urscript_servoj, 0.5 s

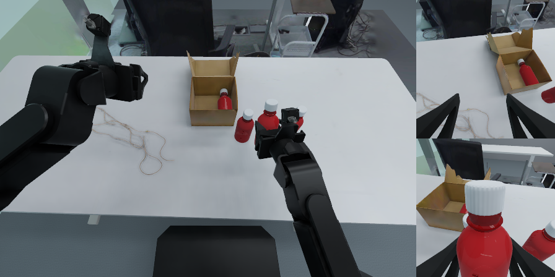R joints 12 4 14 -115 1 -5 31, 499 -126 169, 94 15 -30, 16 -99 1, 51. L joints 29 -45 -43 126 38 43 -60, 554 205 282, 79 -18 -58, -21 -98 1, 59. Torso joints 43. Base. Camera 219 23 580, 50 2 -87, 0 -100 -2
servoj([0.2056, 0.0652, 0.2364, -2.0132, 0.0156, -0.0797, 0.5352]) # right
rq_move(125) # right
servoj([0.5078, -0.7788, -0.7572, 2.1929, 0.6686, 0.7590, -1.0454]) # left
rq_move(103) # left
set_torso([0.043])
set_base([0.000, 0.000, 0.0000])

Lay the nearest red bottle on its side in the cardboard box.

servoj([0.2056, 0.0611, 0.2379, -2.0205, 0.0176, -0.0797, 0.5352]) # right
rq_move(227) # right
servoj([0.5027, -0.7913, -0.7511, 2.2018, 0.6716, 0.7573, -1.0451]) # left
rq_move(99) # left
